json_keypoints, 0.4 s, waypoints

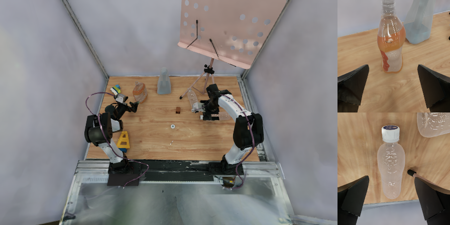R 336 -246 93, 12 13 -98, 99 7 13, 84. L 427 293 126, 90 -44 -1, -44 -90 1, 89. Camera -146 8 964, 49 3 -87, 1 -100 -3
{"right": {"points": [321.2, -261.4, 211.2, 284.0, -249.9, 86.3, 387.0, -242.3, 99.7]}, "left": {"points": [319.1, 344.8, 127.5, 403.4, 243.5, 126.8, 450.9, 341.6, 125.3]}}

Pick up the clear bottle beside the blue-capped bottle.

{"right": {"points": [321.0, -286.6, 205.6, 284.6, -275.1, 80.6, 387.0, -267.3, 94.4]}, "left": {"points": [319.1, 344.7, 127.5, 403.3, 243.1, 126.8, 451.0, 341.8, 125.3]}}
